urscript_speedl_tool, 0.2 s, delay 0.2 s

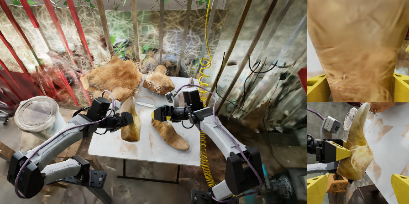R 21 805 479, -87 45 18, 48 77 42, 84. L -123 863 474, 68 66 32, 71 -71 -2, 69. Camera 1028, 0 82 57, 100 0 0

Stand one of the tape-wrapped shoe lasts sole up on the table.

speedl(in_tool([-0.002, 0.057, -0.009, -0.50, -0.25, -0.47]), a=5) # right
rq_move(28) # right
speedl(in_tool([-0.019, -0.024, 0.039, 0.64, -0.05, 0.32]), a=5) # left
rq_move(176) # left
